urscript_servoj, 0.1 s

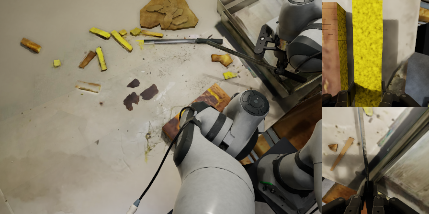R joints 42 -37 -75 -151 -55 112 -21, 280 -539 136, -25 -15 -96, 51 -86 0, 17. L joints -52 23 -13 -121 9 143 15, 240 -217 73, -1 1 -100, -100 -5 1, 47. Camera 233 58 943, 24 -19 -95, -61 -79 0
servoj([0.7350, -0.6406, -1.3028, -2.6282, -0.9668, 1.9574, -0.3723]) # right
rq_move(206) # right
servoj([-0.9051, 0.4031, -0.2338, -2.1159, 0.1607, 2.4889, 0.2669]) # left
rq_move(122) # left

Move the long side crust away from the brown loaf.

rq_move(255) # right
servoj([-0.9018, 0.3985, -0.2325, -2.1232, 0.1611, 2.4908, 0.2713]) # left
rq_move(123) # left
